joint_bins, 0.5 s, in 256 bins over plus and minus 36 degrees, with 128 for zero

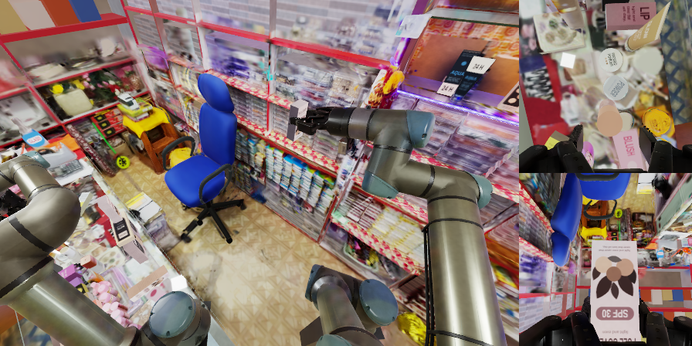R joints 67 -125 114 -129 -29 -36, 423 -85 583, 68 67 -31, -70 71 -1, 48. L joints 142 -47 55 -99 -91 19, 378 1000 148, 0 0 -100, -56 83 0, 62. Camera -128 65 925, 68 -4 -73, -5 -100 1

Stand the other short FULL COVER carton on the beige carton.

150 154 112 122 130 124 137 128 128 128 128 128 128 182
